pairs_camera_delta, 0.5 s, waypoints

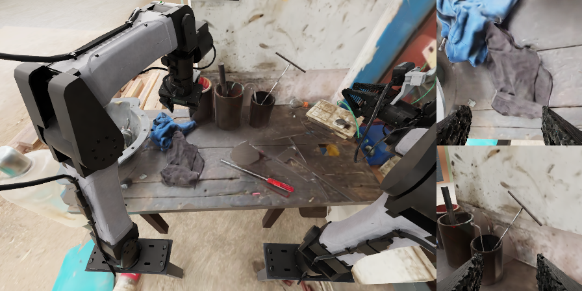R 359 -148 492, -55 -65 53, 84 -44 33, 45. L -108 -104 548, -16 47 87, 97 23 5, 57. Camera 575, -2 -62 -78

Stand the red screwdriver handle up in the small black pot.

R: position x=+0 y=+0 z=+0 grip=+1 | L: position x=+158 y=+68 z=+18 rotation rx=-9.9 ry=+35.3 rz=+46.9 grip=+3
